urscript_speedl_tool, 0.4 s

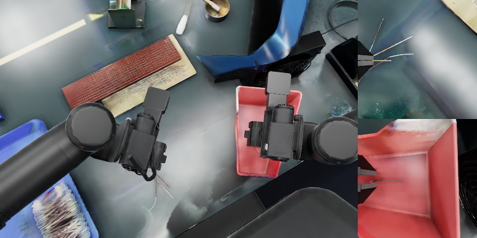R 193 784 167, 3 99 16, 99 -1 -12, 12. L -71 781 113, 1 100 -1, 97 -1 -25, 1. Camera 836, 0 96 27, 100 0 0

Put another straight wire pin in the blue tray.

speedl(in_tool([-0.109, -0.167, -0.109, 0.01, -0.37, -0.21]), a=5) # right
rq_move(223) # right
speedl(in_tool([-0.059, -0.276, -0.051, 0.00, 0.01, -0.88]), a=5) # left
rq_move(255) # left
